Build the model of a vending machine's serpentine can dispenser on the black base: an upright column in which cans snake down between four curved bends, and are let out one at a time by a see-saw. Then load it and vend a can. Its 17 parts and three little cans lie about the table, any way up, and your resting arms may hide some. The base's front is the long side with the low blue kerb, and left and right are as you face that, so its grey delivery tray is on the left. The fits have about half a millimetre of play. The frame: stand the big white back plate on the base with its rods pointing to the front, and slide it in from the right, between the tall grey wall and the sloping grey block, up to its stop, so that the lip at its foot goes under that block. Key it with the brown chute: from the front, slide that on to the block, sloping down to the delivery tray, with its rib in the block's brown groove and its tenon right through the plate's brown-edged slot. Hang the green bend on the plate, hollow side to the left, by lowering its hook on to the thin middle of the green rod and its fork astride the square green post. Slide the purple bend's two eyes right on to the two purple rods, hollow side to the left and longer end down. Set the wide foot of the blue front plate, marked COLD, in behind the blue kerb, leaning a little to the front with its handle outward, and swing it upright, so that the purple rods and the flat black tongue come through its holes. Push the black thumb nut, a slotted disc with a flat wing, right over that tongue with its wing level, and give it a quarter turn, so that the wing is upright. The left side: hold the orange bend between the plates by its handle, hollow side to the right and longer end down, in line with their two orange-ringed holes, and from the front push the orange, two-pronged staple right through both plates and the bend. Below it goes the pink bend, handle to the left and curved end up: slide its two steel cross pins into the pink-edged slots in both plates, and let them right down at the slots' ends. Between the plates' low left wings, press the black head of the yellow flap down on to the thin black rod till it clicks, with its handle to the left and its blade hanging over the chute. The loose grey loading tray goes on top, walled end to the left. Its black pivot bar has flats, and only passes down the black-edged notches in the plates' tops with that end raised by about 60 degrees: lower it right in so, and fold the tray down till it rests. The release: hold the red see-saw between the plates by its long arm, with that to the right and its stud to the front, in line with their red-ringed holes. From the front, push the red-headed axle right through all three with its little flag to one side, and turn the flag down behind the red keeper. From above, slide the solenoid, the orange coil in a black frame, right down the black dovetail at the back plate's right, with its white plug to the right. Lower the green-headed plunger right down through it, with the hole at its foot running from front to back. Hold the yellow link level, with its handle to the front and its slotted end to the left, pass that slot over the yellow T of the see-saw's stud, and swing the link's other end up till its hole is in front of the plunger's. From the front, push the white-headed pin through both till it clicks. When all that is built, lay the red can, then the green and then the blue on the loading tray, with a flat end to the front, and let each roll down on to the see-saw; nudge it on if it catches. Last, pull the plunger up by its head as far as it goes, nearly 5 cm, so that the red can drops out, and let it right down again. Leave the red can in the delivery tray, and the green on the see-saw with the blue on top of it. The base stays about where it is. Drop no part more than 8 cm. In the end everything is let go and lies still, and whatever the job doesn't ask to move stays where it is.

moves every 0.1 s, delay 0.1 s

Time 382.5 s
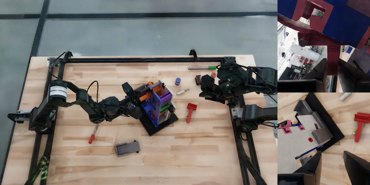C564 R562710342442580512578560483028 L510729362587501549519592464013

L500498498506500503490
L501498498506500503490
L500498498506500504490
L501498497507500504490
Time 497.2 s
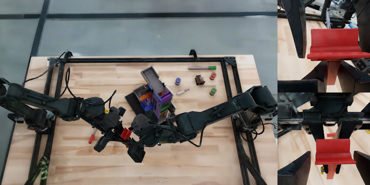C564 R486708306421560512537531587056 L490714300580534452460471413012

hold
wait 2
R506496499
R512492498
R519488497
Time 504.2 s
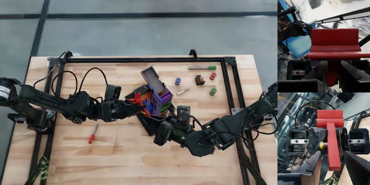C564 R502672310414514549537583542024 L505665315591459493460419457012

R500499501500500501482
R500500500500500500489
R500500500500500500489
R500499500500500500489
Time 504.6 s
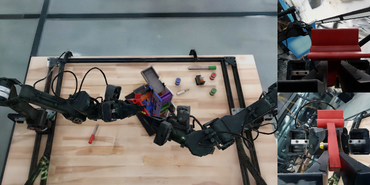C564 R502672310414514549537583542012 L505665315591459493460419457012

hold
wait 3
R501506500501502497490
R503512500501503495490
R504516500501504493490
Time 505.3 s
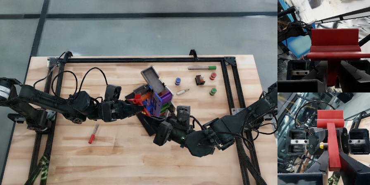C564 R503672310414515550538583541012 L505665315591459493460419457012

R504518500501504492490
R503516501502503493490 L499498500
R503517500502502493490 L498495499500500498515
R503520498502501493490 L497493500500500498515
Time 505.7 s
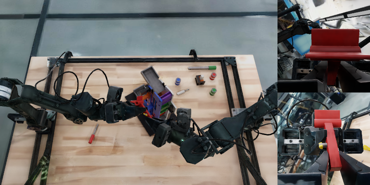C564 R504676310418520553545580540013 L506669315593463493464417457013

R503521497502500493490 L497491500500500498512
R503521496502499493490 L497491501
R503522496502499492490 L496490501500500497500
R503522495502499492490 L496489501500500496500
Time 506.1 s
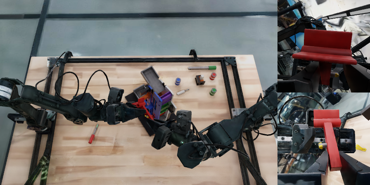C564 R506680310420524555551576541013 L507672315594466492466417457029

R503521496502499493490 L495486502499499495500
R503522495502499493490 L492486501499499495500
R504525494502498492490 L490486502499499495507
R505526494503498491490 L488484503499500494500
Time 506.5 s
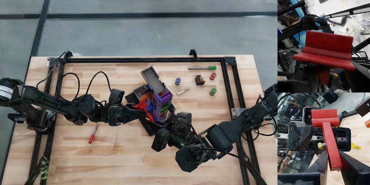C564 R507684309421527555554573541014 L507675314595469492469416456030

R505526494503498491490 L487480502499500493500
R505526494503498491490 L484476503499500490500
R507525493503498491490 L482470504498499488500
R500500500500500500490 L500500500500500500500
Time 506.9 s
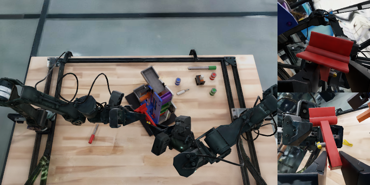C564 R508690309423532556559568543015 L507681314597476492475414456030

R500500500500500500486 L500500500500500500500
R505506494499497496488 L491455502498499486500
R503500497499499499488 L498477500499500493500
R500505500501500498487 L499489501
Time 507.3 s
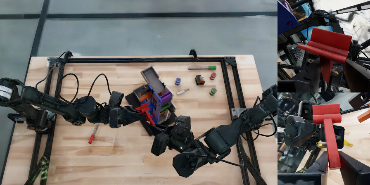C564 R508689309423532556560567543013 L507681314597476492474414456028

R499507499 L498492500
R499506499 L498491500
R500507499 L498492500
R500507499 L498492500
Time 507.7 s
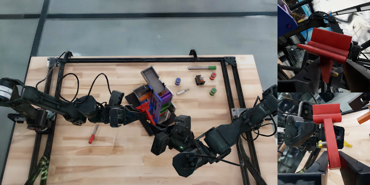C564 R508688309424532556560567544013 L507680315597475492474414456028

R500506499 L499493500
R500507499 L499494500500500499534
R499507499 L499496500500500499534
R499507499 L500498500500500499521
R499506498 L501503501
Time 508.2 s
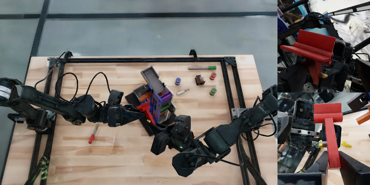C564 R508689309424532557561566544012 L506677314596472491471415456061

R499506498 L501503501
R499506498 L501503501
R500505499 L500502500
R500505499
R500505498
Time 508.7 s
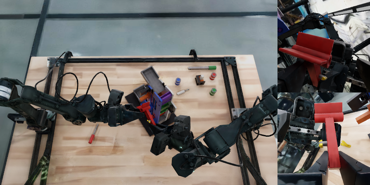C564 R508689309424532557561566544012 L506677314596472491471415456063

R500504498
R500504499
R500504499
R500504499
R499504498
R499504498
R500504499
R500504499
R499505498
R499504499
R500503499
R500504499
R499504499 L501502500
R500504499 L502504502
R500504499 L502505502
R500503498 L501505502
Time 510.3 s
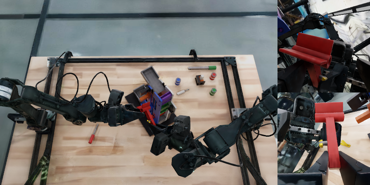C564 R509690309424533557561566544012 L507677314595471491470415456063

R499503499 L501505502
R499503499 L502506503
R500502499 L503507503
L502507504
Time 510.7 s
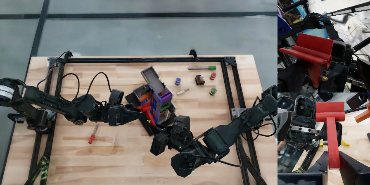C564 R509691309425533557562565544012 L507678315595470490469416456063

L501508504
L500508503
L500508504
L500508504
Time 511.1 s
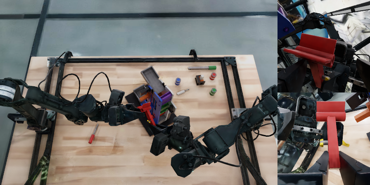C564 R508691309425534556562565544012 L507679315595470490469416456063

L499507503
L497506502
L496506502
L496505502
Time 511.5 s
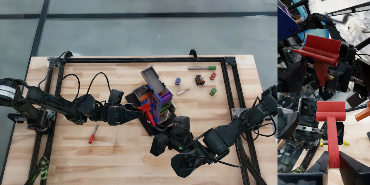C564 R508691309424534556562565545012 L506681316595470491469416456063

L496505501
L496506500
L496506500
L498505500
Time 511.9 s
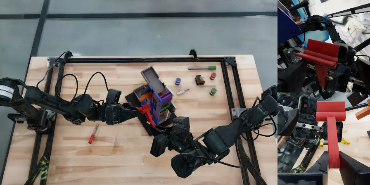C564 R508691308424535555562565545012 L504681317595470492469416456063

L498506500
L497507500
L496507500
L496506499
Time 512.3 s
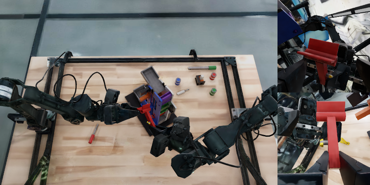C564 R508691308424534555562565545012 L502681318595470492469416456063

L496506500
L496506499
L496506499
L496506499
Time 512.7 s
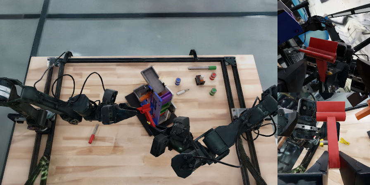C564 R508691308424534555562565545012 L501682318595469492469416456063

L497507500
L497506499
L496506499
L496506500
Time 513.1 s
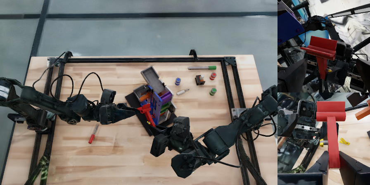C564 R508691308424534555562565545012 L499682318595469492469416456063

L496507500
L496506500
L495506499
L496506499
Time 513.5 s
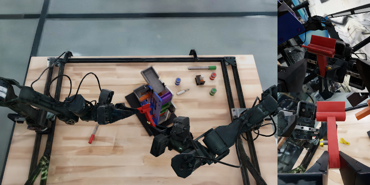C564 R508691308424534555562565545012 L497683318595469492469416456063

L496507500
L497506500
L498505499
L500504499
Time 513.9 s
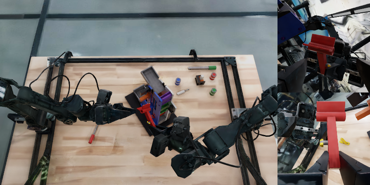C564 R508691308424534555562565545012 L495683318595469492469416456063

L501504499
L501505500
L501504499
L500503499
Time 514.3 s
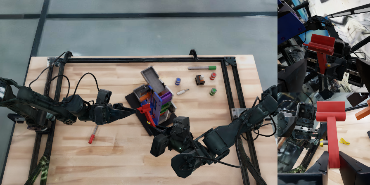C564 R508691308424534555562565545012 L495684318595470492469416456063

L500502500
L500502500
hold
hold
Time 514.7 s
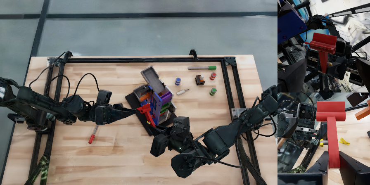C564 R508691308424534555562565545012 L495684318595470492470415456063

R502506498500499498490
R503512497500498496490
R505514496501498494490
R505514496501498494490
R505514496501499495490
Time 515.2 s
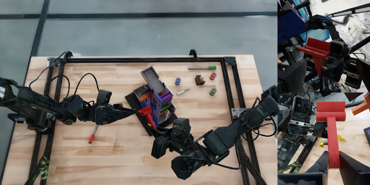C564 R510695307425538554564561546012 L495684318595470492470415456063

R503511496501499496490
R504512497501499495490
R505513498501499495490
R506515498501499494490
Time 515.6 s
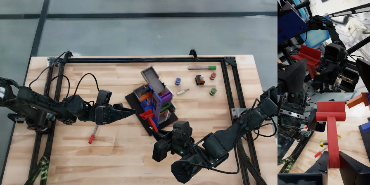C564 R512700306427542554567556548012 L495684318595470492470415456063

R506515498501499494490
R506515497501498494490
R506515497501498494490
R504510498501499496490
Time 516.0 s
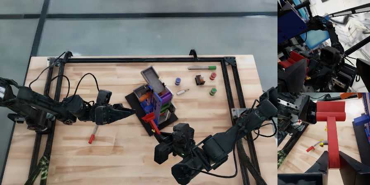C564 R515705306429547553571550550012 L495684318595470492470415456063

R505510500501500496490
R506512500501500495490
R507514500501500494490
R507514500501499494490
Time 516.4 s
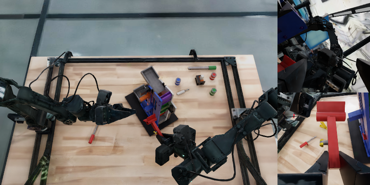C564 R517710306432551553574545551012 L495684318595470492470415456063

R507514500501499494490
R507514500502499494490
R504509500501500496490
R505509501501500496490 L503505497499500503476
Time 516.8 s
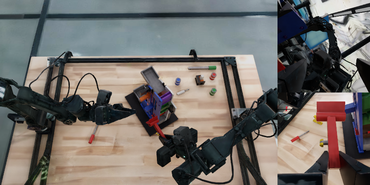C564 R520715306436555554576538552012 L495684318595470492470415456063

R506511502501500495490 L505508495498501505476
R508514502501500494490 L506510493497501506485
R508514502501500494490 L506510494497501506500
R508514503502501494490 L506510494497501506500
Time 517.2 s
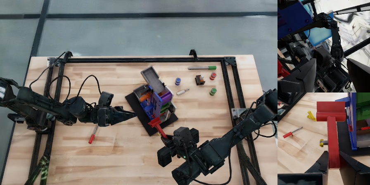C564 R523719307440558555579532553012 L497688316597476491475412459039

R508513502502501494490 L505510494497502506500
R508513503501501494490 L505510494497501505500
R508513504501501493490 L505511494498501506500
R508513505501501493490 L505511493498501506500
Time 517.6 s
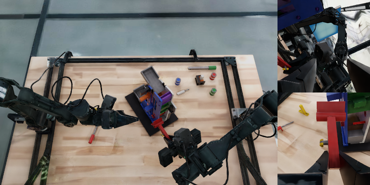C564 R526724308445562557582524552012 L499692313598484490481409463039

R508513505502501494490 L505512494497501506500
R508513505501501494490 L505512493497501506500
R507511504501501494490 L504510494498501506500
R507511505501501494490 L503511493498501506500
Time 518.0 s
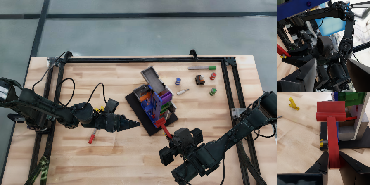C564 R529728310452565559584516551012 L500697311599492489489406466039

R508511505502501495490 L503513493498501507500
R508510505501502495490 L503513492497501507500
R508510506501502494490 L503513493497500507500
R508510505501502494490 L503513492497500507500
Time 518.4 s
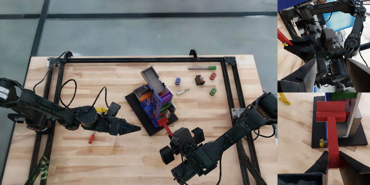C564 R532732312458567561586510550012 L501702308599500488497405470039

R506508504501501496490 L503510494498500505500
R505506503501501497490 L502510494499500505500
R505505503501501497490 L501512494499500506500
R505505503501501497490 L501513493498500507500
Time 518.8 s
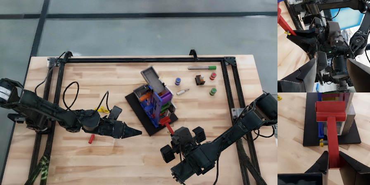C564 R535734313462569562587504548012 L502706305599508488504404472039

R505506504501501497490 L501513492498501507500
R505506504501501496490 L501513492498501507500
R504505503500501497490 L501510494499500506500
R502502501 L500510495498499506500
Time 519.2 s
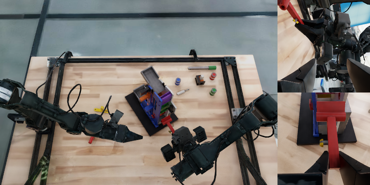C564 R536736315466569564588500547012 L502712302598517487513404474039

L499511494498499506500
L499513492499500507500
L499513492499500507500
L499514492499500507500
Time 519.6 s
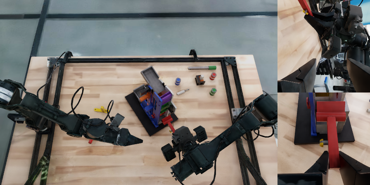C564 R537737315467570564588499547012 L501717299596526487522405476039

L499510494499500505500
L498511495499499506500
L497512494499499507500
L496514494499499507500
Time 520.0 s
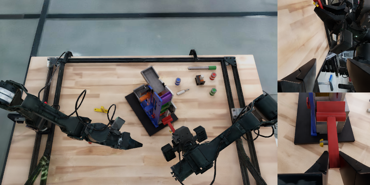C564 R537737315467570564588499547012 L501722297593533488530407478039

L497513493499499507500
L497513493500499507500
L497511495500499506500
L496511496500499506500
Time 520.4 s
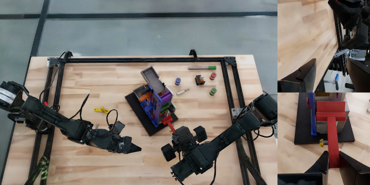C564 R537737315467570564588499547012 L499727294590542488539410479039

L495511494500499506500
L495513494500498507500
L494513494500499507500
L494513494500499507500
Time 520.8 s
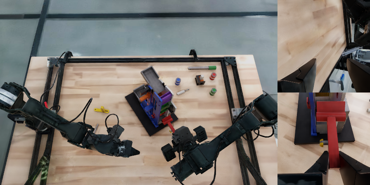C564 R537737315467570564588499547012 L496732292586550490547414480039

L496510496500499506500
L495509496501498506500
L493510496501498506500
L491512495502498507500
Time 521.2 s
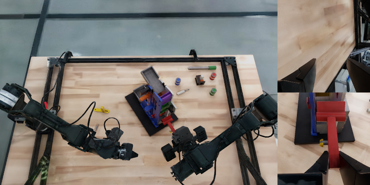C564 R537737315467570564588499547012 L494736290582557492555419480039

L491512494501498507500
L492512495501498507500
L495509497501499505500
L494508497502499505500
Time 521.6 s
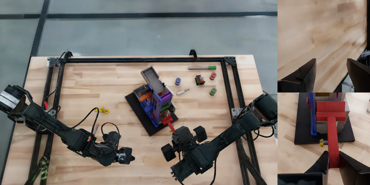C564 R537737315467570564588499547012 L490741288576565495563425481039

L491509497502498506500
L489511497503498507500
L489510497502497507500
L489511497502497507500
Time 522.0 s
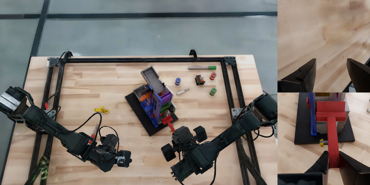C564 R537737315467570564588499547012 L486744287570571498569431480039

L493507497502499504500
L493506499502498504500
L490507499503498505500
L487508499504498507500
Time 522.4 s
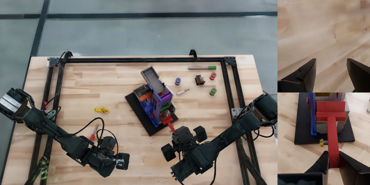C564 R537737315467570564588499547012 L483748286565576503574436480039

L487508498504497507500
L487508498504497506500
L487507500505497506500
L487506500505498506500
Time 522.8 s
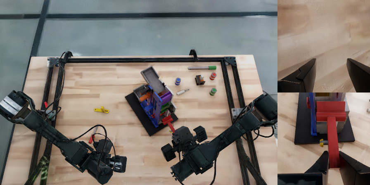C564 R537737315467570564588499547012 L477751286558581509581445480039

L486506500505498506500
L486506500505497505500
L487504501505497505500
L487503502506497505500
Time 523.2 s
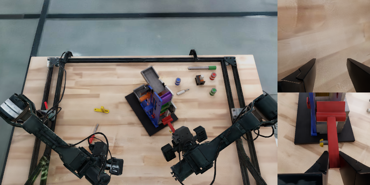C564 R537737315467570564588499547012 L471753286551584517585453479039

L486502502507498504500
L486502503507497504500
L486502503507497504500
L488501502505498504500
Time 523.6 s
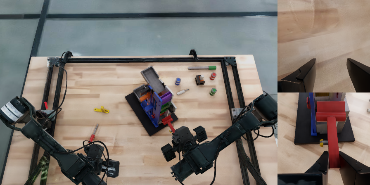C564 R537737315467570564588499547012 L465754287545585527589460478039

L488500502506498503500
L487499503507498503500
L486498505509498504500
L486498505509498504500
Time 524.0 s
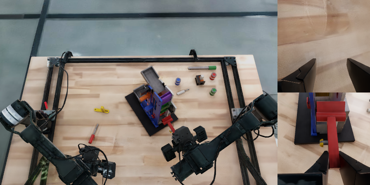C564 R537737315467570564588499547012 L460754288540584535591466477039

L489498504506498502500
L490498504506499502500
L489497505508498502500
L487496506510498503500
